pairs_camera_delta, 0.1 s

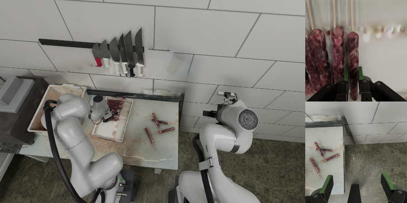R 340 68 902, 3 2 100, 100 9 -4, 91. L -391 157 1452, -2 52 86, -13 85 -52, 20. Camera 1356, 2 -52 -85

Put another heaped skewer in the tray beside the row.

L: position x=+2 y=+5 z=+7 rotation rx=-0.4 ry=+0.0 rz=-1.1 grip=+13
